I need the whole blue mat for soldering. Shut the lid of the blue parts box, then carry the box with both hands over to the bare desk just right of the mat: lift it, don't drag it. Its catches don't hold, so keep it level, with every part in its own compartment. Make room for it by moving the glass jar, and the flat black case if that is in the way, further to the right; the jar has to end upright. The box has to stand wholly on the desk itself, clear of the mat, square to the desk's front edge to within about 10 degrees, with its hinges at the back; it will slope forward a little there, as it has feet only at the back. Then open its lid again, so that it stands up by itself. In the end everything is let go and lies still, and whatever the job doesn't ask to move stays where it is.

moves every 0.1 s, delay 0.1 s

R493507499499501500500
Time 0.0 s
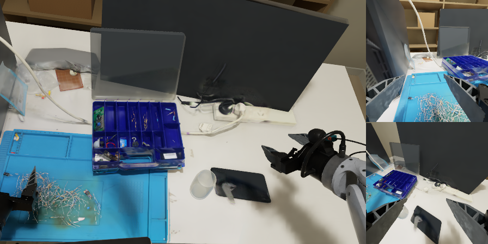C555 R588662351462559571588500547082e613625227 L442691334507526596600499493082e423663196

R485513497499502499500
R477520494498502500500
R474522494498503500500
R472523494498503500500
R470523494498502500500
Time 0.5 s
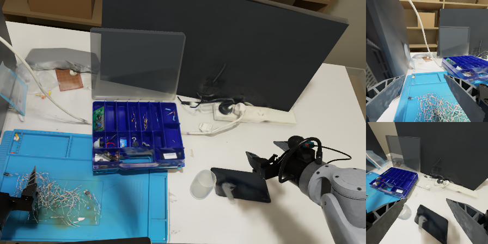C555 R578672349467562572591500542082e612626227 L442691334507526596600499493082e423663196

R471523494498502500500
R471522494498502500500
R471522494498503499500
R471521495498502499500
R479513496
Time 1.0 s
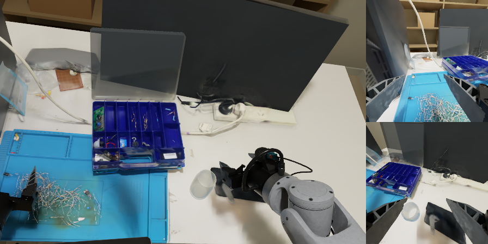C555 R566683346473565571593499536082e613626229 L442691334507526596600499493082e423663196

R483511497499500501500
R486512498499502500500
R484512497
R486508498499500500500
R491505499
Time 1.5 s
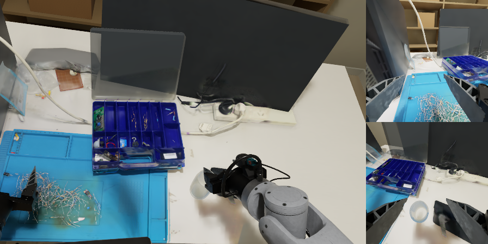C555 R559689345475566571594500534082e615626234 L442691334507526596600499493082e423663196

R492503499
R494504499500501500500
R493504499
R493504499
R494503500
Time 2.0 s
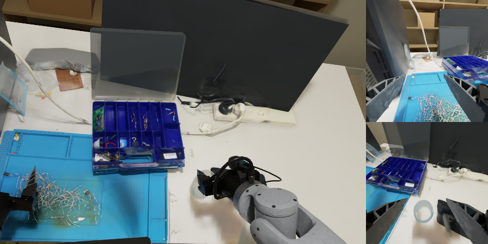C555 R556691344476566571594500533082e616626237 L442691334507526596600499493082e423663196

R495503500499500500500
R495503500
R496502500
R497501500
hold
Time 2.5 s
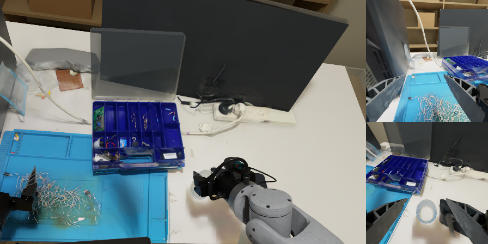C555 R555692344476567570595500533082e616626240 L442691334507526596600499493082e423663196

hold
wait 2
R500506500
R500514500
R501524499
R501529498
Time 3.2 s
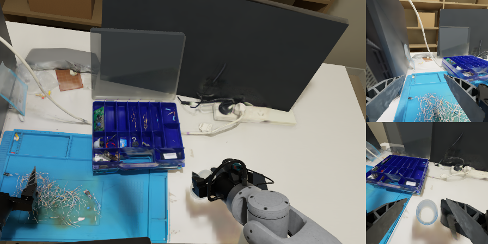C555 R554697345475566571595501532082e617625243 L442691334507526596600499493082e423663196

R501531498
R501529498
R500519499
R500515499
R500514500
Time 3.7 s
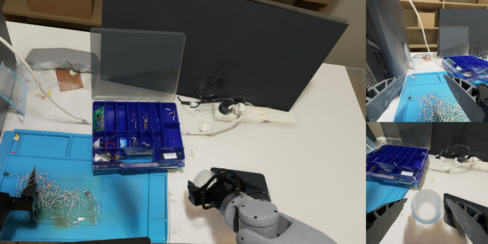C555 R554708344475566571595501533082e618623252 L442691334507526596600499493082e423663196

R501511500
R501505500500500499464
R501502501500501499464
R500502500500500500476
R499502500500499500490
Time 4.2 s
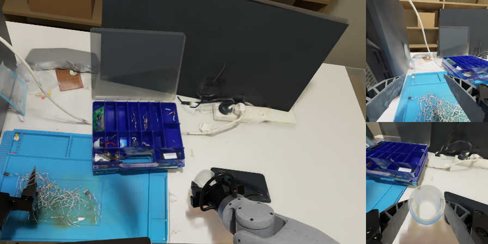C555 R554711344476567571595500532057e618623256 L442691334507526596600499493082e423663196

R501502499500500500490
R501501499499500500490
R501498499
R501495499
R501488500
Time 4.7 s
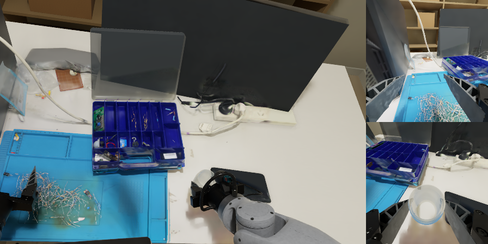C555 R555711344476567570595500533057e618623255 L442691334507526596600499493082e423663196

R500483501
R500488502
R500495501
hold
hold
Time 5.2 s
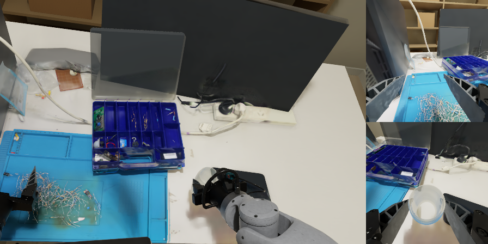C555 R555706344476567570595500532057e618624249 L442691334507526596600499493082e423663196

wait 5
R508496504
R516493508
R528493514501502499490
R533495516501503499490
R535498516501503500490
R534499517500503500490
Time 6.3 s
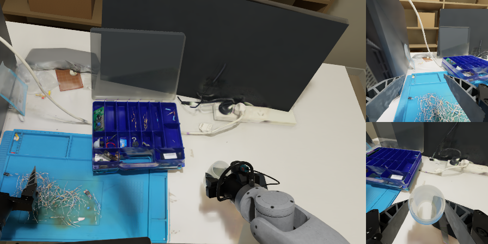C555 R566704350476567570595501532057e617625245 L442691334507526596600499493082e423663196

R534499517500504499490
R533498518501504499490
R532499517
R533499517500503500490
R533498518501503500490
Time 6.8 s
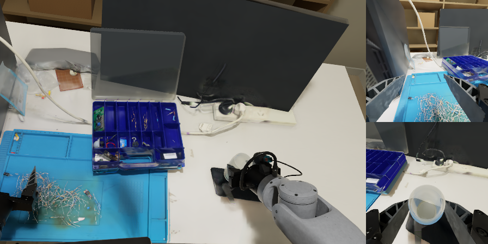C555 R582704357480568571596500527057e617625246 L442691334507526596600499493082e423663196

R532498518501503500490
R532498518
R532497518501502499490
R533497518501503499490
R532498518501503500490
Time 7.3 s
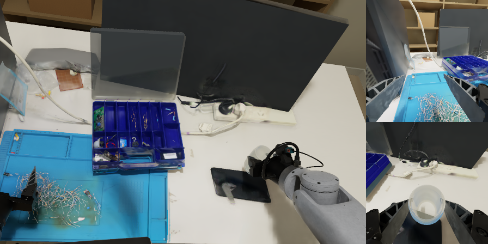C555 R598704365483567572597500523057e618624251 L442691334507526596600499493082e423663196

R532498518501503500490
R532499518
R531498518500502499490
R532498518500503499490
R531498518500503500490
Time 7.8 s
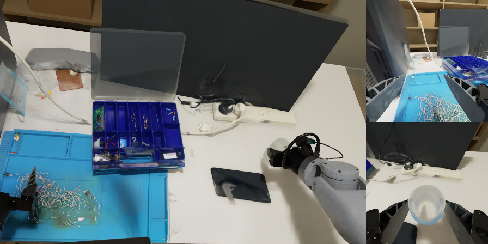C555 R613704373486567573598501518057e618621260 L442691334507526596600499493082e423663196

R532499518500503499490
R532499517
R532500516500502499490
R531501516
R527502514500502499490
